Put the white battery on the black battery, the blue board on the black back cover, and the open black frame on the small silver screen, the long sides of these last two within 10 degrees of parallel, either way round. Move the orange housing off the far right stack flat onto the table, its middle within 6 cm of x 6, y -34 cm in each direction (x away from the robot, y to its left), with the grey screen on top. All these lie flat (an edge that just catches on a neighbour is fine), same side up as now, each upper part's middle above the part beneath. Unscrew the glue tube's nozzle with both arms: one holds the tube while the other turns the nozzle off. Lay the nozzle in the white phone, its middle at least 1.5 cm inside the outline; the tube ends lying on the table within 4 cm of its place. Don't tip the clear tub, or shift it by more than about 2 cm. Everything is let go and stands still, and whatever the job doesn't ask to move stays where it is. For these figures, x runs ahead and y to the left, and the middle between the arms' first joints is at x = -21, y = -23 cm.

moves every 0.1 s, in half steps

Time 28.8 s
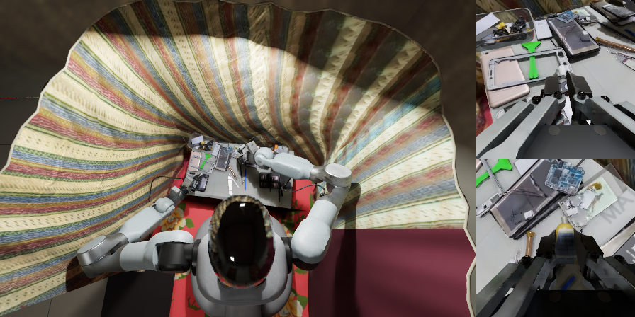C571 R495815356454585527576522561020e602716295 L439812329548552570582501443009e365711221

R510504519492532488490 L456516486501478498492
R509508518492532488490e468496525 L456518486501478498492
R512512520490534487490e463492531 L454520487501476498492
R513512524492532485490 L454520487501476498492
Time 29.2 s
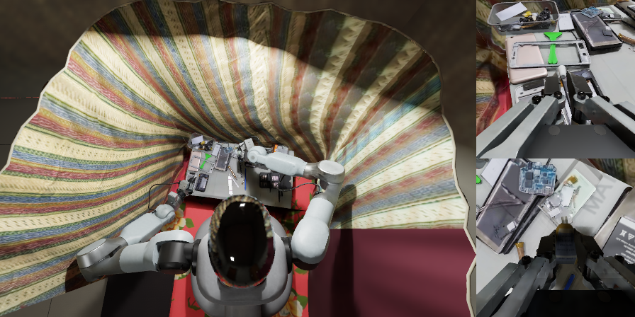C571 R498817360472591530592517536020e595717300 L429815327535550579591501459009e365711218

R513516524492534488490 L456520486500478500492
R512516523492534488490 L458520488500478500492e509514474
R513518519490534487490 L469518490500484497492e511518475
R512518520492534488490 L477520491498488499492
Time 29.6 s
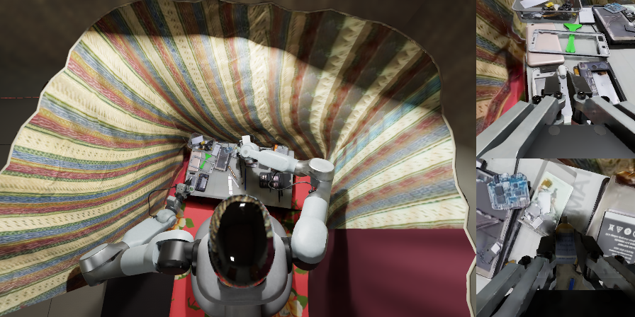C571 R501820364488595529599509512020e586720303 L422819325524550583596500472009e367713214

R512520520492534488490e448510518 L484520497
R513520519489534488490e446510517 L496522499
R511520518492526491490 L498522499
R510522516497518495490 L501518498
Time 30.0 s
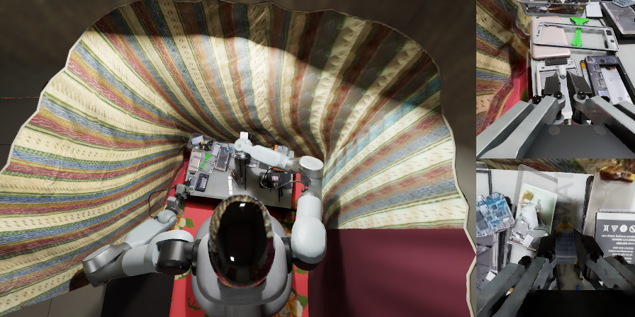C571 R503824368500597525600502492020e577723306 L420822325522550583597500474009e368716213

R509522505497512495490 L501514498
R503518500498506496490 L503510500
R499514502 L501508498
R500516500 L501508498
